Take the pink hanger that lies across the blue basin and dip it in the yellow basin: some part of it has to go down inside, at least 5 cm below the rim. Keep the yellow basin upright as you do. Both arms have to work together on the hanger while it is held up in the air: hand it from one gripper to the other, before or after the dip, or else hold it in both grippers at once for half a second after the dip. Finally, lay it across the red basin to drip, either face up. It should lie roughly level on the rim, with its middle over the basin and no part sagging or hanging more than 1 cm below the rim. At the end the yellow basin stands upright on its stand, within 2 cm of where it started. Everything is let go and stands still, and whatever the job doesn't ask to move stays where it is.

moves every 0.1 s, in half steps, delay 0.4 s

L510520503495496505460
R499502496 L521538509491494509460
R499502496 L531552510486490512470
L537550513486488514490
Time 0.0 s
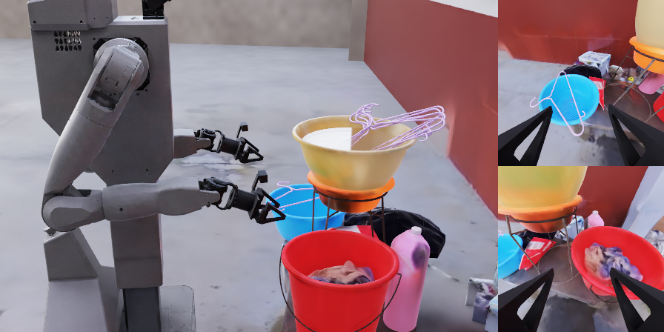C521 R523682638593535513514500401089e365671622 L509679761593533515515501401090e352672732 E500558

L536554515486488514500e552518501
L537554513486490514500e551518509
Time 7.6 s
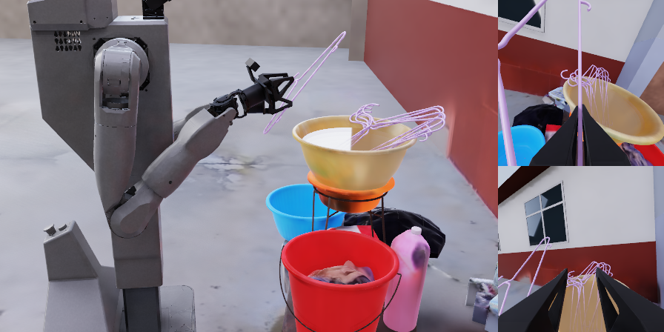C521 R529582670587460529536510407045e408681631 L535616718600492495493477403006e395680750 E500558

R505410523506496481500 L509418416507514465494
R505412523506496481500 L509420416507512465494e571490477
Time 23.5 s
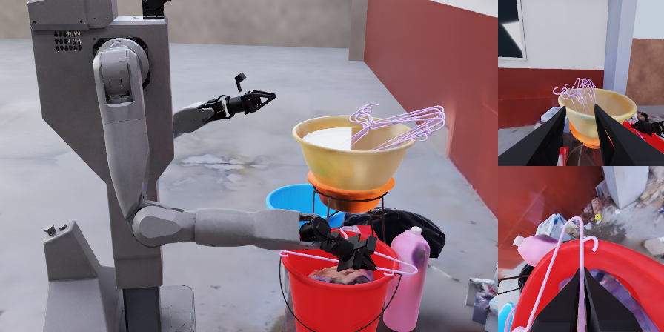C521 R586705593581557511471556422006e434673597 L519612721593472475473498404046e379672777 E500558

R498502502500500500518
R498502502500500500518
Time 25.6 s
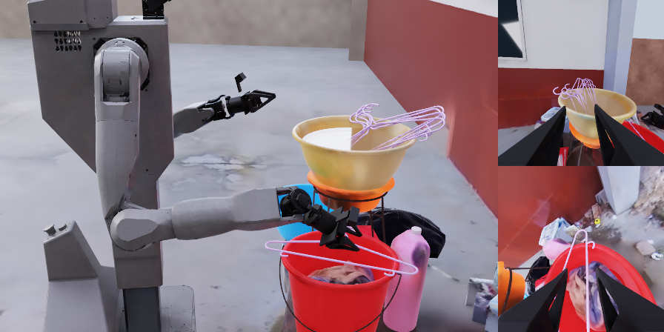C521 R573682587582556510471555422044e422672589 L519612721593472475473498404046e379672777 E500558

R498504504
hold
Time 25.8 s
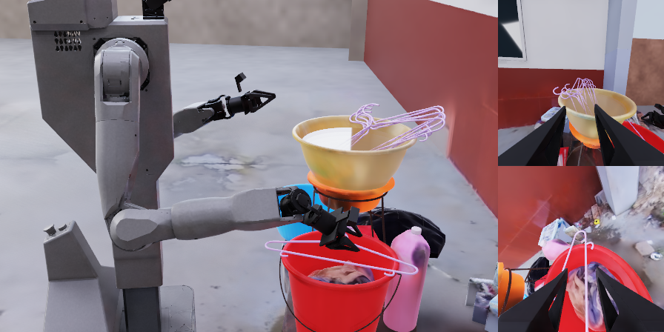C521 R573682587582556509471555422044e422672589 L519612721593472475473498404046e379672777 E500558

hold
hold
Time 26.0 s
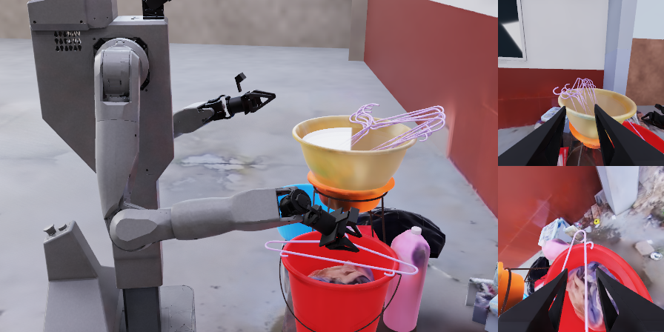C521 R572683587582557509471555422044e422672589 L519612721593472475473498404046e379672777 E500558

hold
hold
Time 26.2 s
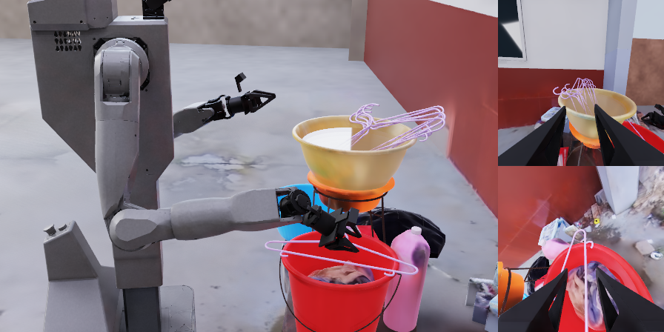C521 R572683587582557510471555422044e422672589 L519612721593472475473498404046e379672777 E500558

hold
hold
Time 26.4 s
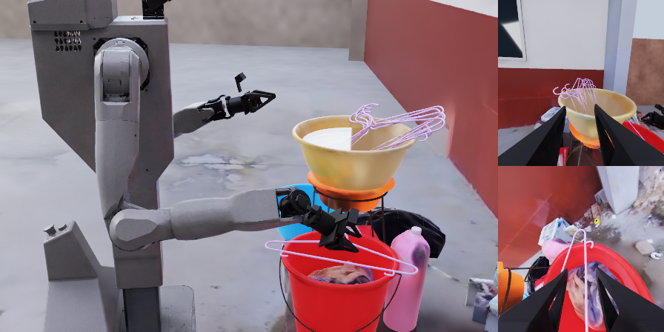C521 R572683587582557510471555422044e422672589 L519612721593472475473498404046e379672777 E500558

hold
hold
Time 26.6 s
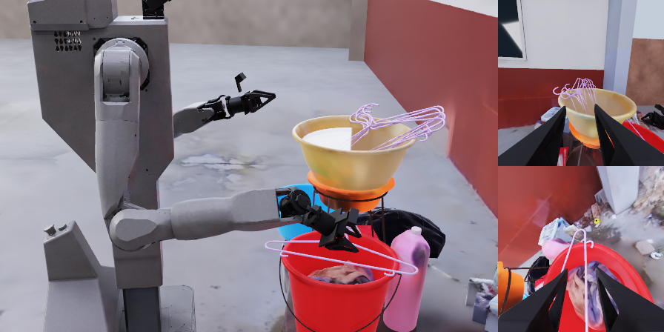C521 R572683587582557510471555422044e422672589 L519612721593472475473498404046e379672777 E500558

hold
hold
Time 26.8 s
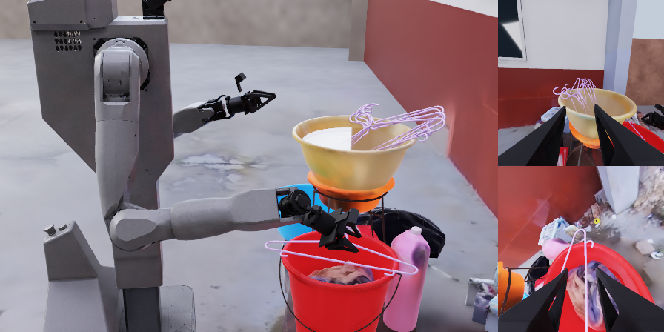C521 R572683587582557510471555422044e422672589 L519612721593472475473498404046e379672777 E500558

hold
hold
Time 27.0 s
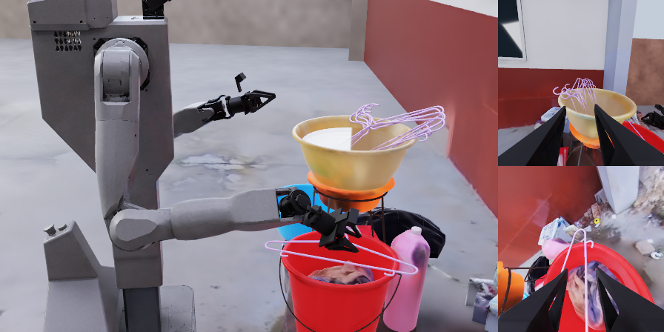C521 R572683587582557510471555422044e422672589 L519612721593472475473498404046e379672777 E500558

done
